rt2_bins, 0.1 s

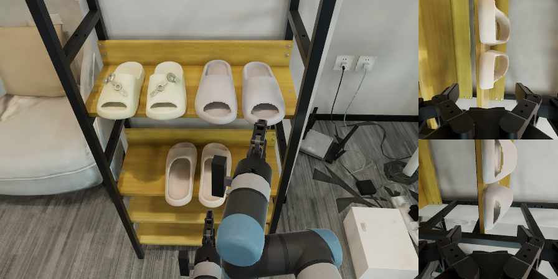R 657 -102 876, 97 -21 -14, 15 0 99, 85. L 644 15 511, 99 -2 -14, 14 1 99, 85. Camera 151 -9 1401, 69 3 -72, 4 -100 -1

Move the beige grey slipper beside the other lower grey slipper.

0 128 128 128 128 128 128 1 128 128 128 128 128 128 1
